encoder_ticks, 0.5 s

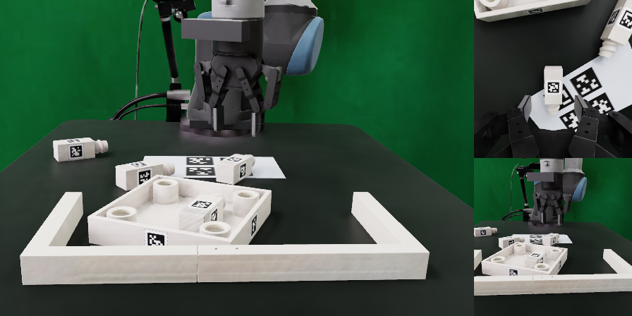R joints -202 -96 140 -131 -89 10, 348 5 88, -6 4 -100, -53 -85 0, 55. Camera 1080 -62 239, -96 9 -27, 8 100 4
-254,954,3645,562,1030,2157,55

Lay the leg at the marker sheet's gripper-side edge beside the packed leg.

-260,940,3657,555,1030,2154,55
